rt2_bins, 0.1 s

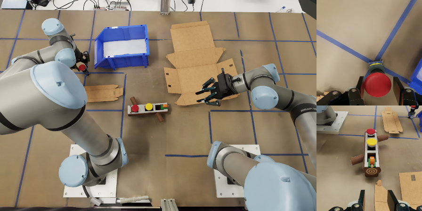R 328 -151 173, -7 76 -64, 100 9 0, 36. L 543 470 76, -1 0 -100, 50 -87 -1, 46. Camera 28 52 959, 31 -1 -95, 0 -100 1

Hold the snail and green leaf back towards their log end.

0 128 128 128 128 128 128 152 128 128 131 128 128 128 238
